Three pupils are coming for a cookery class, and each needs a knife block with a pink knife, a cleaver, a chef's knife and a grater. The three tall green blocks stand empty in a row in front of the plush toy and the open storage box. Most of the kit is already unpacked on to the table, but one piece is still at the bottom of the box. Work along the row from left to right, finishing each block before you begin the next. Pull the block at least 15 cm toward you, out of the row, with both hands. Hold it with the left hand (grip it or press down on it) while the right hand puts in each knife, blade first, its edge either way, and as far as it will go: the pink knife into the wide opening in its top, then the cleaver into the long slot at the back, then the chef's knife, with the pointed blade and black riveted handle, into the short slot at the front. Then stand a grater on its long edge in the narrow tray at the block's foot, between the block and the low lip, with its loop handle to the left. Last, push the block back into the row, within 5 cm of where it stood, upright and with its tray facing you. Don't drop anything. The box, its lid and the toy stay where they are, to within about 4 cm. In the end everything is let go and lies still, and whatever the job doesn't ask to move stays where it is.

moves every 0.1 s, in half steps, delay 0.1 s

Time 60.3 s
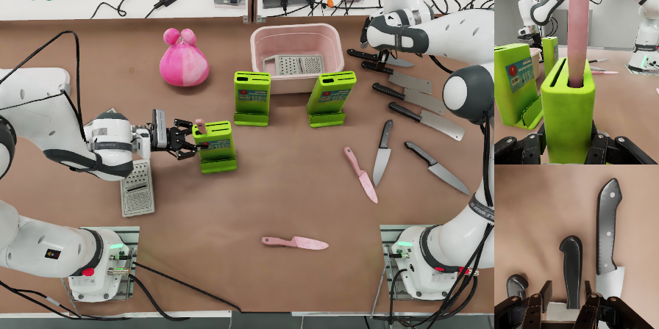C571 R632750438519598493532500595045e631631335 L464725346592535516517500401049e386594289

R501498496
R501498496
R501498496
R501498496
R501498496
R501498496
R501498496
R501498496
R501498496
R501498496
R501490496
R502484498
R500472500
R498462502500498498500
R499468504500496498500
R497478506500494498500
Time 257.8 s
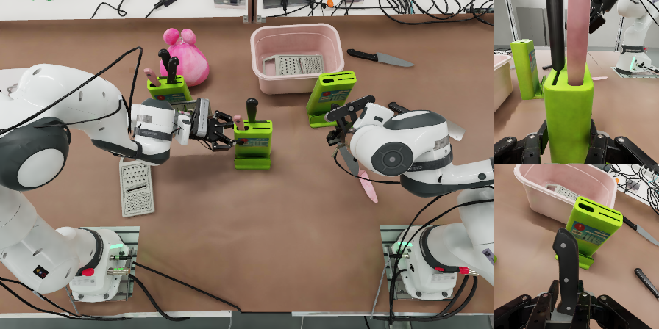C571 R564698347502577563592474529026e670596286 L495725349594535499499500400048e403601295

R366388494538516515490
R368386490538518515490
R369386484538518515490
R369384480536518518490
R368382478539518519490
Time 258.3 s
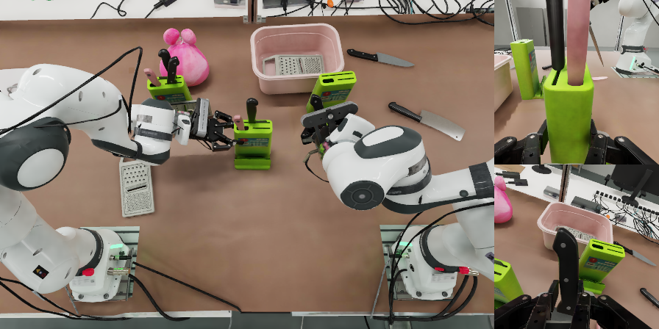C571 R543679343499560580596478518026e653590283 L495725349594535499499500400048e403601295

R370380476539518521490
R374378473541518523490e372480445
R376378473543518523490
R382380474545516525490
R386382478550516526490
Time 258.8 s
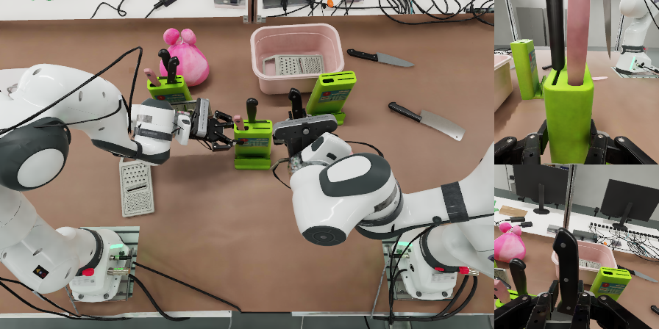C571 R526662338499542591599485508026e638587276 L495725349594535499499500400048e403601295

R400406488548514526490
R415430498541512523490
R436450504531510518490
R451464510522508515490
R461470513516506512490
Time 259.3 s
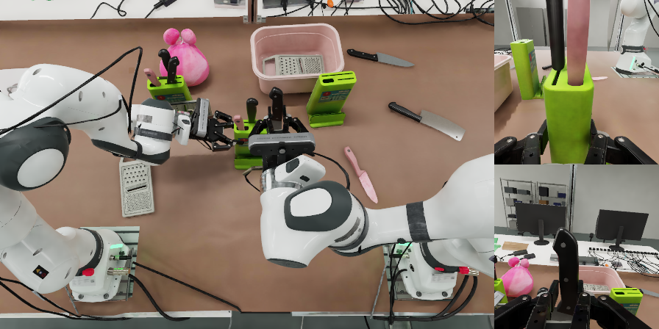C571 R515655336500522597600494501026e623587267 L495725349594535499499500400048e403601295

R468474516511504511490
R470476520511504511490
R472476520509504511490
R470478520507504511490
R468480518507502509490
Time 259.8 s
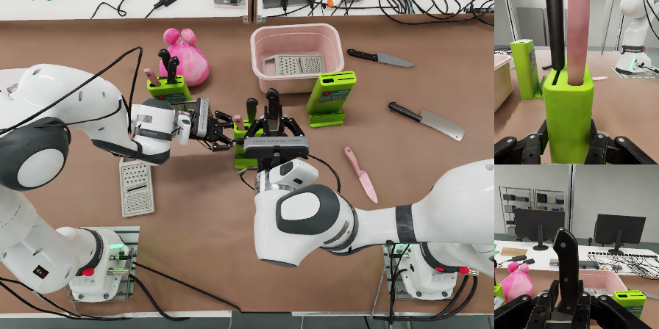C571 R514656338501520598600495500026e619587265 L495725349594535499499500400048e403601295

R468480516505502509490
R469478514505500509490
R469474512505500509490
R471472512505500509490
R471472510505500509490
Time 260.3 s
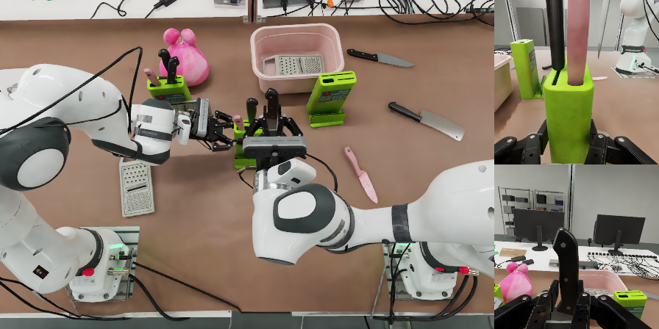C571 R513657338501519598600494500026e618588264 L495725349594535499499500400048e403601295

R471472510505502509490
R475476507503502508490
R480484502503500506490
R490492497
R498498496
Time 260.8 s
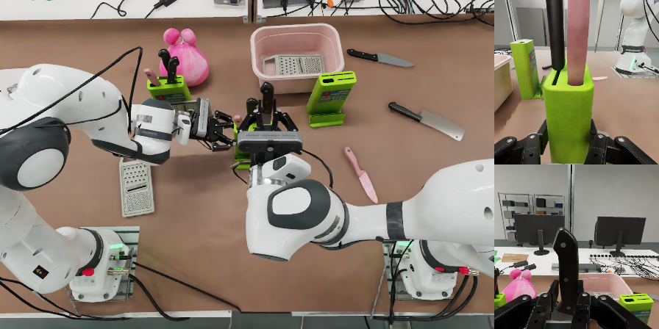C571 R509653340501517598600499499026e616588263 L495725349594535499499500400048e403601295

R504502498
R506500499
R506500501
R506500501
R506500499
R506500499
R506500499
R506500499
R506500499
R506500499
R506500499
R504500500
R504498500
R504498500
hold
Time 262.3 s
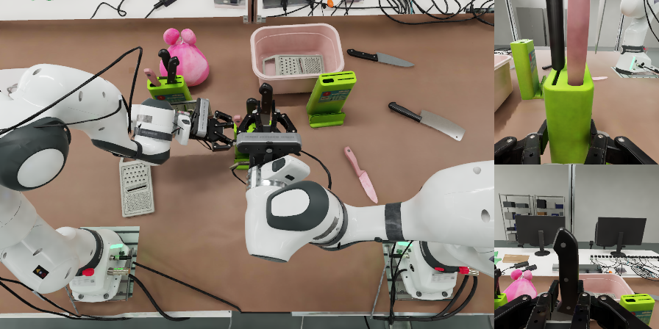C571 R510654340501517598600499500026e616588263 L495725349594535499499500400048e403601295

hold
hold
hold
hold
hold
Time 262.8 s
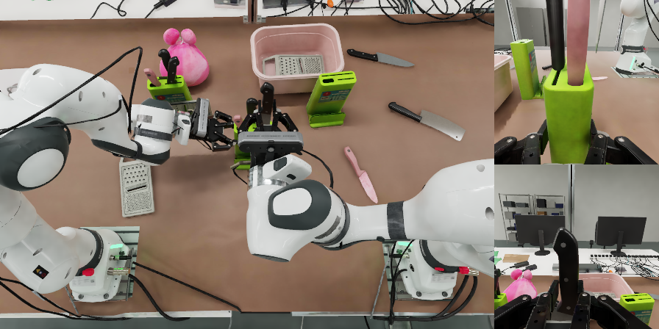C571 R510654340500517598600499500026e617588264 L495725349594535499499500400048e403601295

R499502512
R501504522
R501506526
R502508532
R500510532
R496512531
R496512529
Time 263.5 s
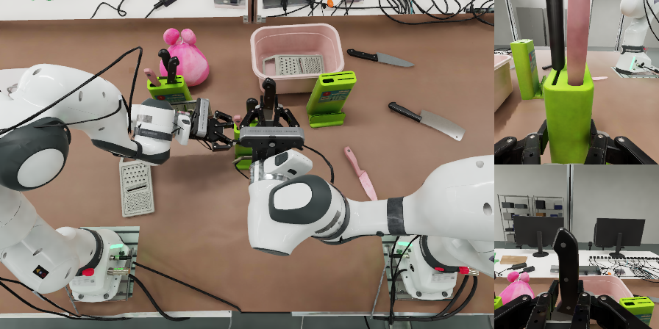C571 R512654344501517599600498499026e617588264 L495725349594535499499500400048e403601295

R493512525
R493516521
R492520517
R492518513
R491516511
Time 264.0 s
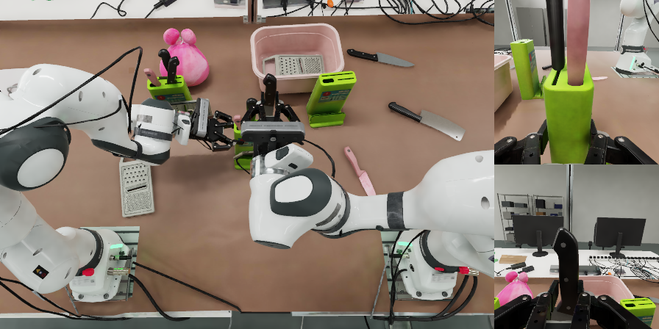C571 R512655346501517599600498499026e617588265 L495725349594535499499500400048e403601295

R489512511
R489510511
R489508511
R493506507
R493504505
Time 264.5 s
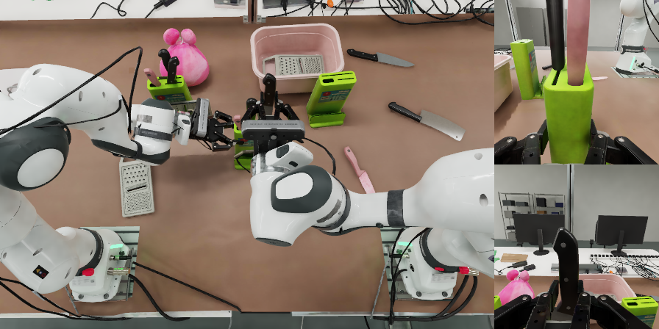C571 R512656347500518598600499500026e617588265 L495725349594535499499500400048e403601295

R492502501
R494500501
R494496501
R494494501
R496494500
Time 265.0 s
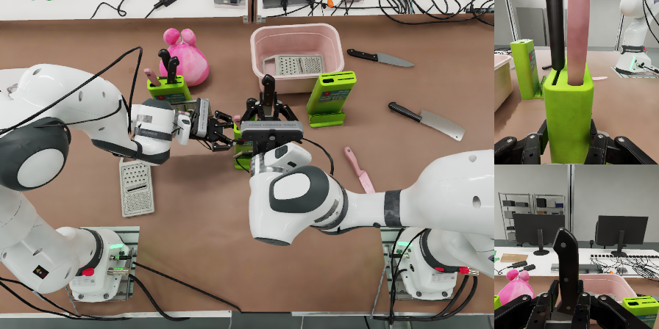C571 R511657347500517598600499500026e615589264 L495725349594535499499500400048e403601295

R498496500
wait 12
R502504500
R502504500
R504504500
R504504500
R504504500
R504504500
R504504500
R504504500
R502504500
R502502498
hold
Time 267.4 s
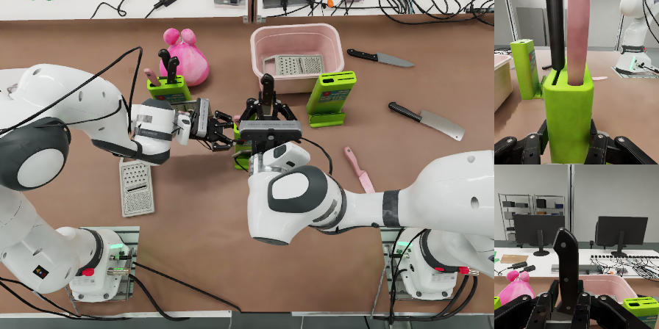C571 R511657347501517598600499499026e615589264 L495725349594535499499500400048e403601295

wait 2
R500502500
R500504500
R500506500
R500510500
R500512500
R498516500
R498514500
R496510500
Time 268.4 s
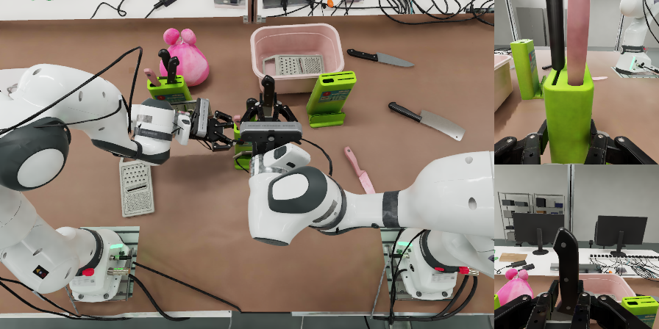C571 R511658347501518598600497499026e615589264 L495725349594535499499500400049e403601295

R496506500
R496504500
R496504500
R496502500
R496502502
hold
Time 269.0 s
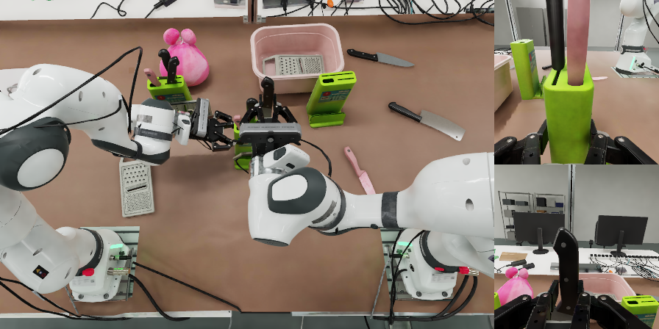C571 R511659347501518598600498500026e614589264 L495725349594535499499500400049e403601295

hold
hold
R498504500
R498510500
R498526500
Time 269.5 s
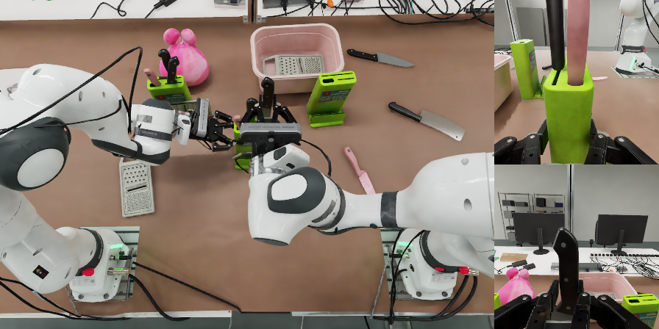C571 R511660347501518598600499500026e612589263 L495725349594535499499500400049e403601295

R500542500502500500490
R500564500501502496490
R500582502503502494490
R499592504501502492490
R497596504501502490490
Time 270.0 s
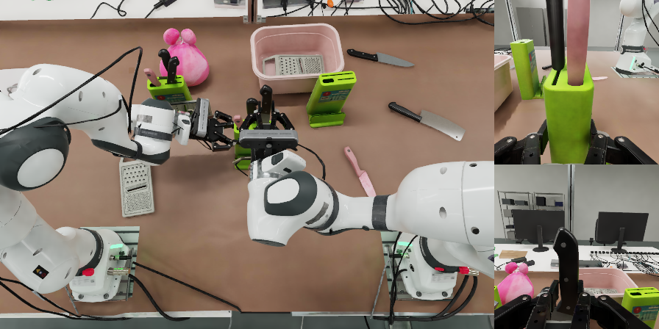C571 R510671347501518598600497499026e607592260 L495725349594535499499500400049e403601295

R497592506501502490490
R495580507501500490490
R493560505501500492490
R492546503501500494490e458528471
R490536501e467524474
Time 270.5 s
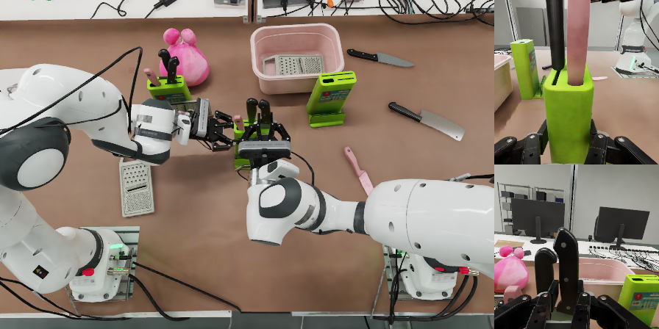C571 R511688349502518598600491499026e596597255 L495725349594535499499500400049e403601295

R490528499501500496490
R492520497
R492514497
R494510497502502498490
R494510499
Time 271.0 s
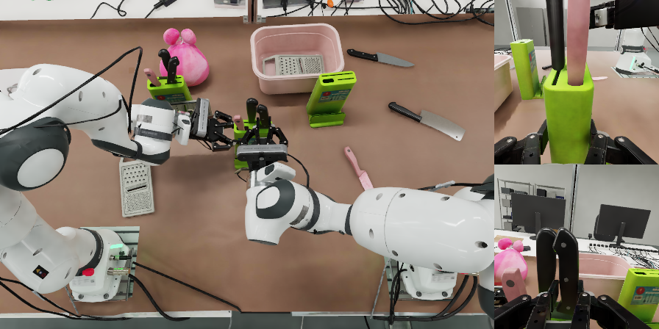C571 R510693349503518598599489499026e592600253 L495725349594535499499500400049e403601295

R494510499
R494512499502500498490
R496506499
R496504499
R498504498
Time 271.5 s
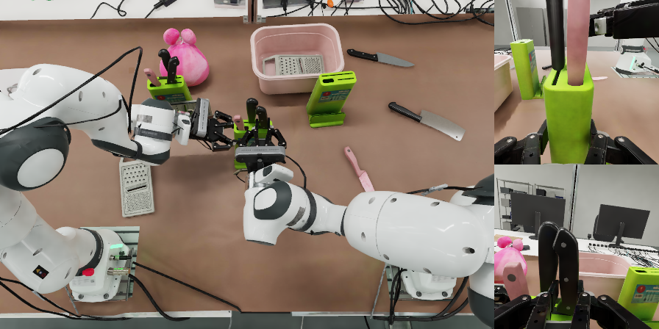C571 R510695349503518598599489499026e590602252 L495725349594535499499500400048e403601295

R500504498
R500504498
R500504498
R500504498
R500504498
R500504498500500498514
R500504498500500498511
R500504498500500498511
R500502498500500498505
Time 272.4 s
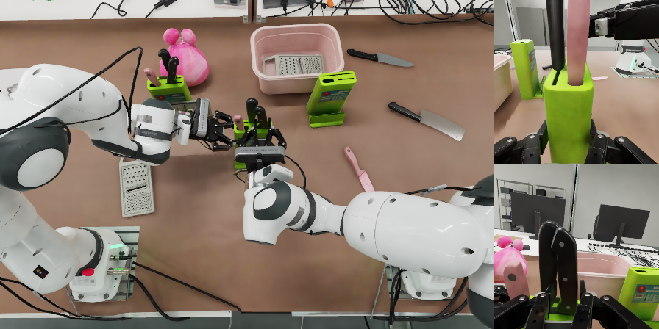C571 R510696349503518598599488499038e590602252 L495725349594535499499500400048e403601295

hold
R498492498
R498492498
R500494498
R502496498
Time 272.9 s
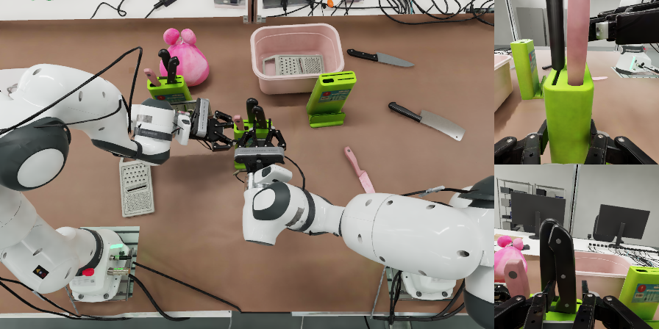C571 R509696349503517598599488499037e589602252 L495725349594535499499500400048e403601295

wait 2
R504498500
R504498500
hold
R503498494
R502496486
R502492468
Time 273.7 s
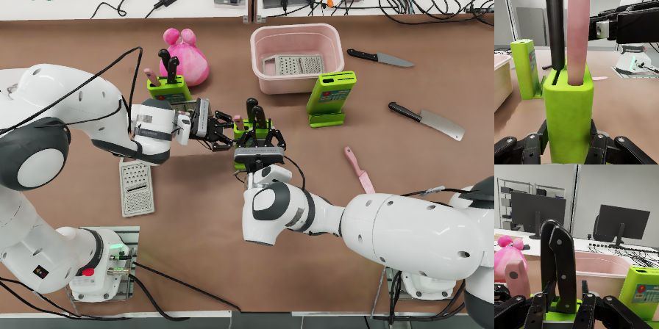C571 R509696349503518598599488499037e590602251 L495725349594535499499500400048e403601295

R502488449
R504486437494498497500 L500500500500500500523
R507486429487496492500 L500500500500500500523
R514492438474494487500 L500500500500500500523
R522496449466492482500 L500498500500500500519
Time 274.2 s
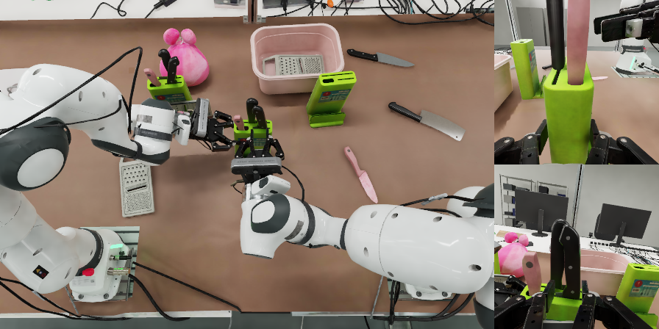C571 R507695338503523597598483502037e594600251 L494726349594535499499500400068e403601295

R532502462459490479500 L496492502500500500507
R534510468453486478500 L488488503
R537516473451484478500 L468480504
R540520479449482478500 L448472500
R542522483451482480540 L427462497500504504500
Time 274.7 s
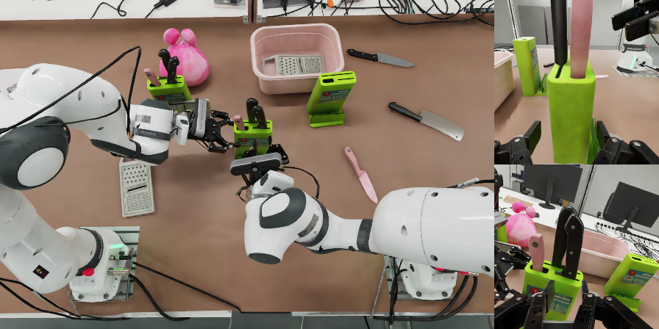C571 R511697333501548588594469515037e604593258 L490727351593537500500500400071e400600294

R542522485451480482540 L412450493499504506500
R543522489452478484540 L406446490496504517500
R543522491452476484534 L404448488493502525500
R542520495454474486521 L406458488493502537500
R540516495454472488509 L408466487492500545500
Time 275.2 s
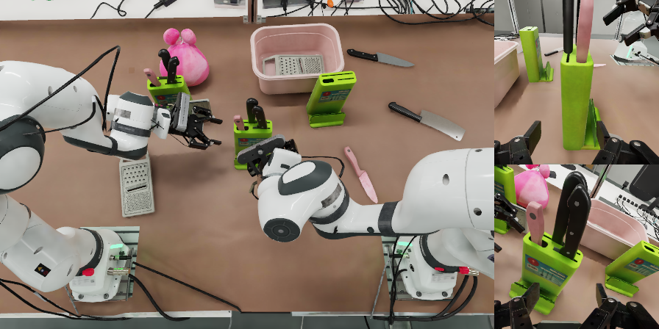C571 R517702332499571570586465537084e616589267 L472724351586552496498496400071e393595288

R538514499455468492500 L406476488492500549500
R536512502457466495500 L406482490492500549500
R535508504460464499500 L406490490494500549465
R533506506462462503500 L406494490494498549465
R524500499472472505500e572498547 L436492490496498535465
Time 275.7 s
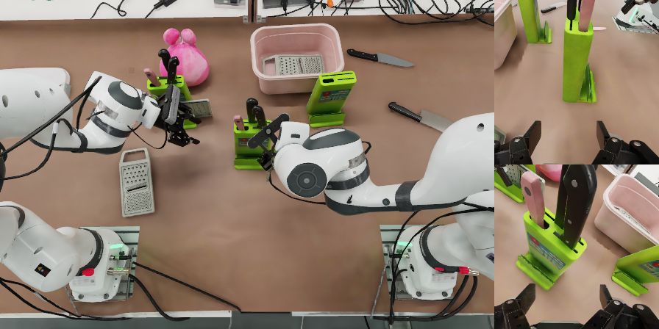C571 R522704336490587549574474562084e626587274 L453725351564577492500490400049e387590279

R522496501477470509500e577502553 L436494490498498532480
R520496498475466511500 L430498491499500538495
R513498490479472511500 L444496491498498531500
R515494494480468515500 L439494494498498532500
R516490496480464519500 L429496493498498536500
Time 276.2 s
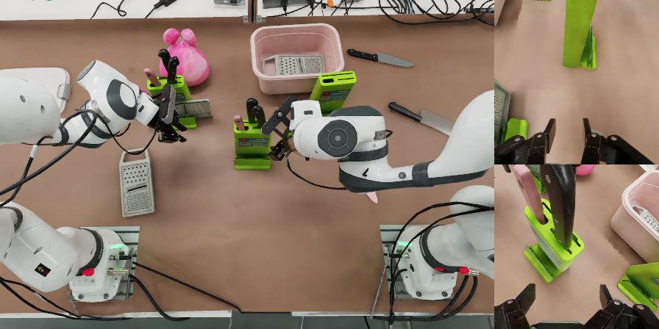C571 R525704340480590537564483575084e635588281 L443728350547588490502488401036e385589276

R511490493484470516500 L441494495500498530500
R515488494484468520500 L435494496502496532500
R513484494485464524500 L425498495501496538500
R509486489489472522500 L441496495502496530500
R513484490489470526500 L435496496502496532500
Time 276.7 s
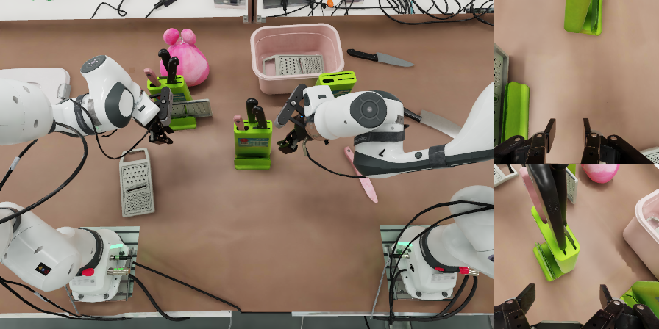C571 R528703344465590526549494587084e646590288 L429731350524596489506487401036e383589275

R513480490492466531500 L427498493501498538500
R506482487493472525500 L443494493502498530500
R513480490496468529500 L438496492500496534500
R513474490498464534500 L430498491501498538500
R515472494501462540500 L416502488500496548500
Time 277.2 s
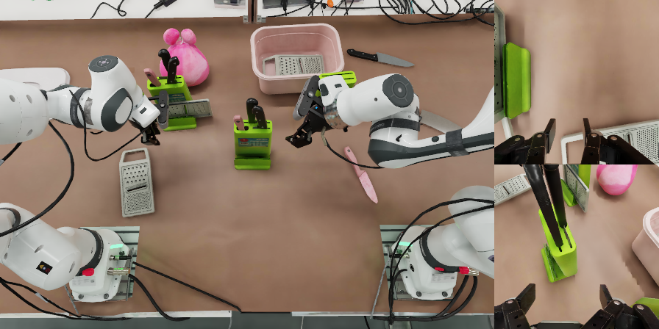C571 R532702348448584516532501595084e662599298 L414734349498599489510489401036e383589275

R519470494502460546500 L412504491502496550500
R519470490502460550500 L416508492502496552500
R516466486504460552500 L421512496503496554500
R512464482506466552500 L427518499501496554500
R508460483508470549500 L434522504501498556500
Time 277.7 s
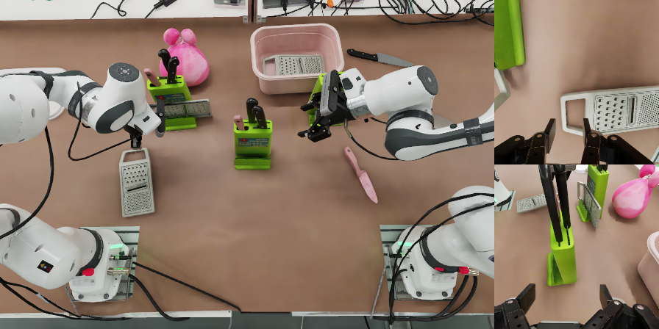C571 R537703351430571506512503599084e679614308 L399736346469595489515494401036e384590277

R504456481507478541500 L449530510502498550500
R502456482506484533500 L464536519503498544500
R500456484507490523500 L482530520502500534500
R500462484506494515500 L493530523501500524500
R502466486505496509500 L499526524502500518500
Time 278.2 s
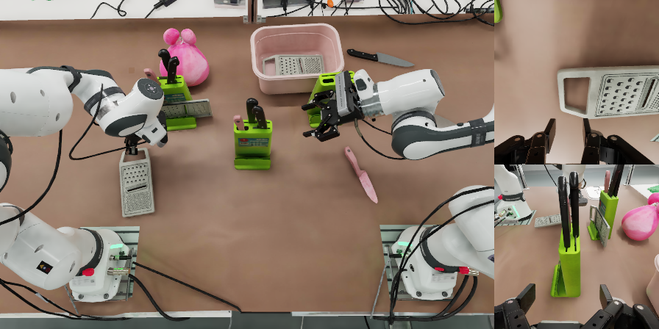C571 R537701351418558500502503600084e692632313 L391742344448585488517497402036e389593285

R502470486507498505500 L501522524504500514500
R504472487506498503500 L501518522503500512500
R504472487 L501516522503502510500
R505476491 L503516522503502508500
R503486496 L505516522505502507500
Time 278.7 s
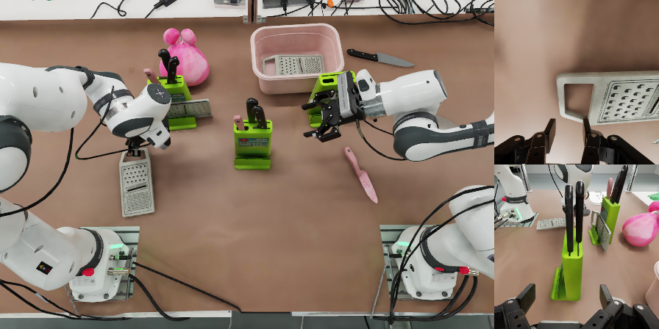C571 R538698349417556501501499600084e693633312 L390746345445583487518497402036e392595289

R502496498 L507516521505502505500
L509512523505502505500
R496502499 L509510523504502503500
R496502500 L509506525504502503500
R496502500 L509504523504502503500
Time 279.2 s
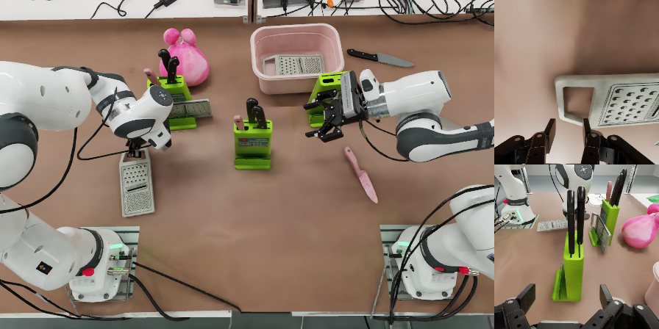C571 R538697349417556501501500600084e695634311 L389747344444582487518497402036e393596291

R496502502 L509504523506502503500
R496502502 L507504521504502503500
R496502502 L506504519
R496500502 L504504514
R496500502 L501502508
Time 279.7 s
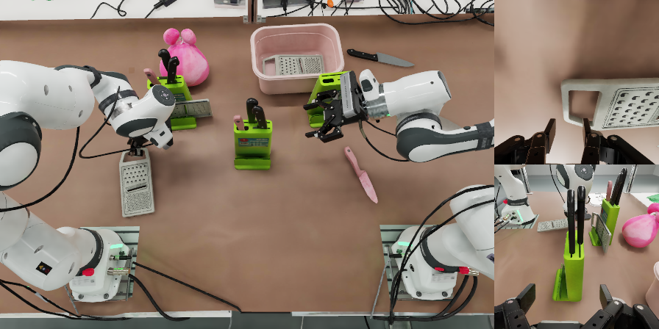C571 R538697348417556501501500600084e695634311 L391748347443582489517499402036e394597292

R499500504
R499500506 L496498499
R499500506 L496496499
R501502506 L498494498
L498496496
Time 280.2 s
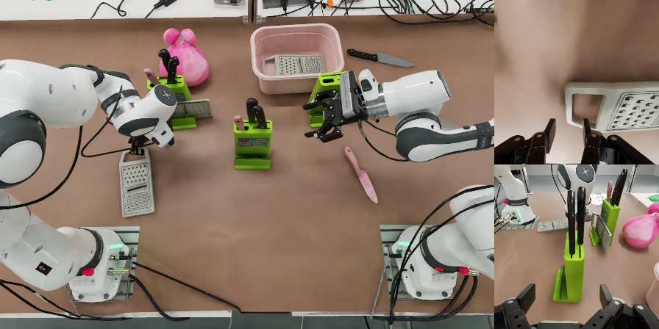C571 R538697349417556501501500600084e694634312 L390748348443581489518499402036e395597293

L500496496
L500496496
L500496496
L498496496
L498496496
L498496498
L500496498
L500496498
L500496498
L500496498
L500496498
L506498501
L510500503
L513500504
L511506505
L509512505
L507514505
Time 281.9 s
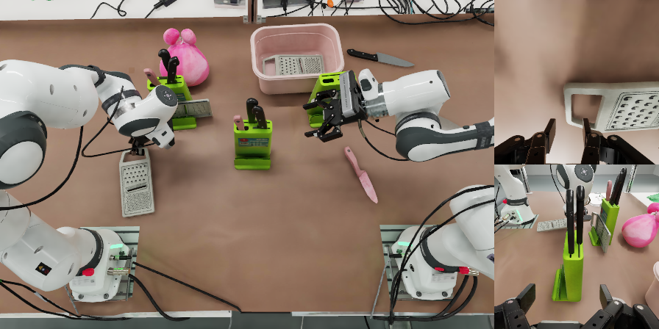C571 R538698349417556501501500600084e694634312 L391748347443581490517499401036e395598293

L505520505
L504526503
L504526503
L504532503
L504538503
L505538505
L505542505
L503542508
L503538510
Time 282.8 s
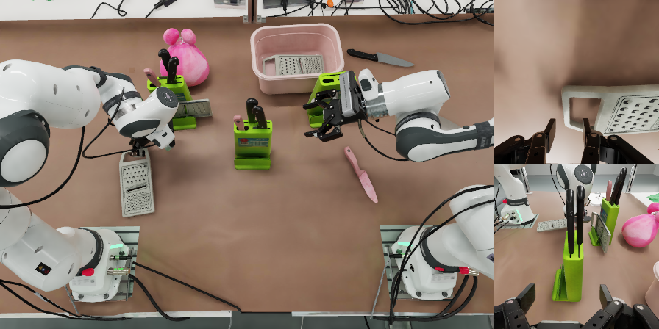C571 R538698349417556501501500600084e694634312 L391750347443581489517499402036e396598294

L505534509
L505530509
L505526511
L505526511
L505526511
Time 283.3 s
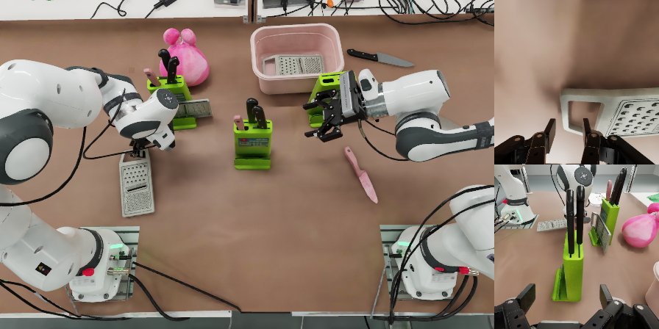C571 R538698349417556501501500600084e694634312 L391752347443581489517499402036e397599295

L505524509
L503518510
L503510508
L502502504
hold
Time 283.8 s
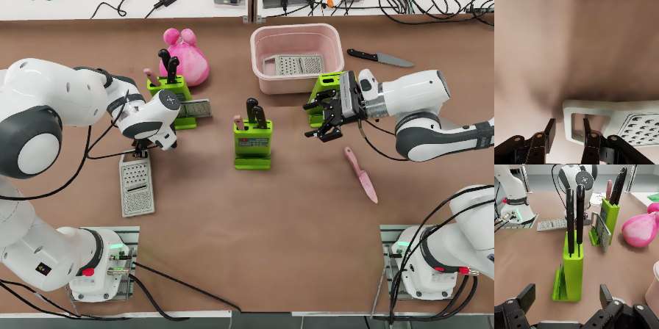C571 R538698349417556501501500600084e694634312 L391755348443581489518499402036e398601298

L500494498
L500494498
L498494496
L498494496
L500494496
L500494496
L500494496
L500494496
L500494496
L500494496
L500494496
L500494496
L497496494
L497498494
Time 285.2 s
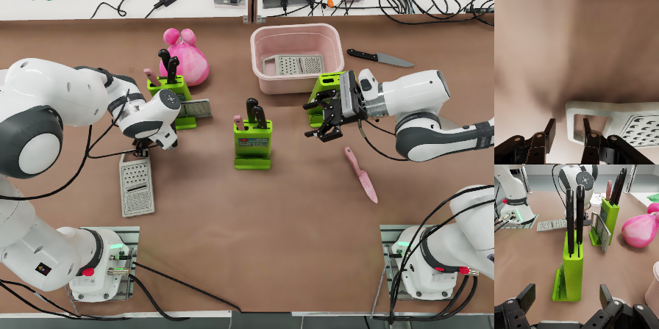C571 R538698349417556501501500600084e694633312 L392755348443581489518500402036e398601298

L497498494
hold
hold
hold
hold
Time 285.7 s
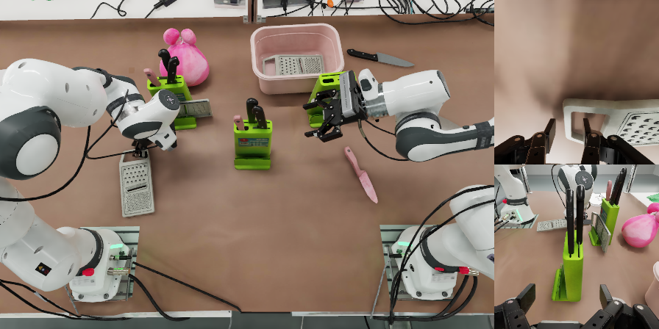C571 R538698349417556501501500600084e694633312 L391754348443581489518499402036e398601297

L500500502500500500463
L500500502500500500463
L500500502500500500464
L500500502500500500478
L500500502500500500489
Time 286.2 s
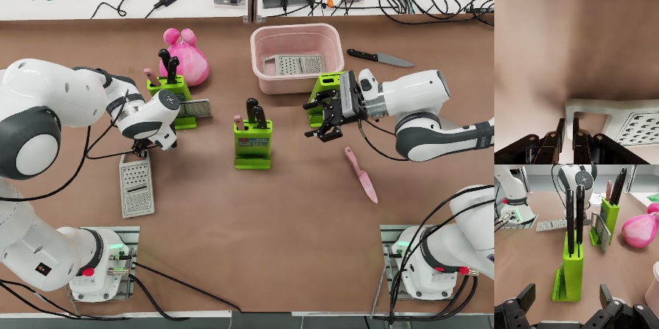C571 R538698349417556501501500600084e694633312 L391754348443581489518499402010e398600297

L500500502500500500489
L500500502500500500489
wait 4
L500494502
L500486502
L502464502502498498490
L504444500501496496490
L513422494507490489490
L522408485508484483490
